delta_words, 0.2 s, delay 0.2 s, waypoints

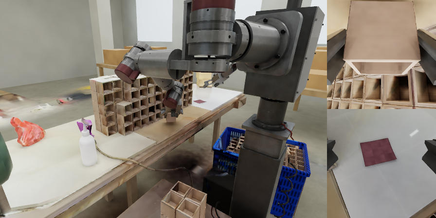R 352 352 1431, -27 59 76, 94 0 33, 82. L 46 452 1084, -5 70 71, -100 1 -8, 58. Camera 507, 0 35 94, 100 0 0

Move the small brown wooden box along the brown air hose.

R left 2 down 1 away 2 tipaway 1 L right 2 down 3 near 1 tipaway 0 close 40
